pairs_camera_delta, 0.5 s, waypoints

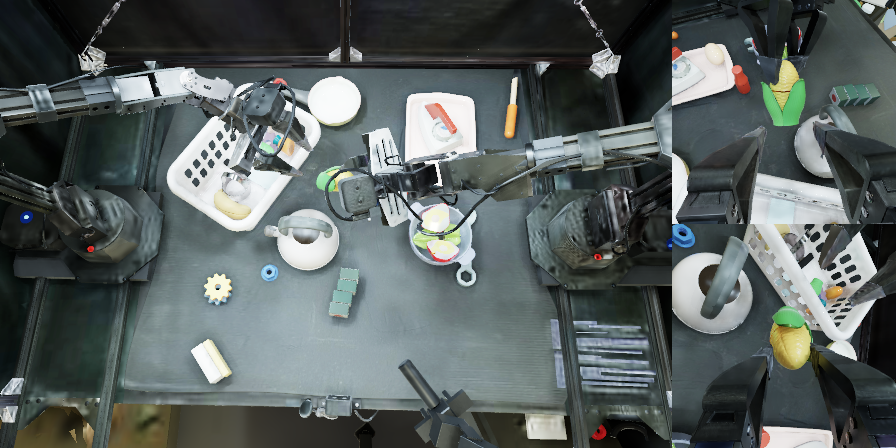R 20 -77 811, -66 -4 75, -23 -94 -25, 30. L -59 -109 803, 78 45 44, -34 89 -31, 41. Camera 925, -1 -32 -95

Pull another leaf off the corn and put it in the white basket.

R: position x=-3 y=+1 z=-3 rotation rx=+10.3 ry=+0.0 rz=-11.8 grip=-30 | L: position x=+14 y=+8 z=+3 rotation rx=-0.8 ry=+1.5 rz=-0.2 grip=+1
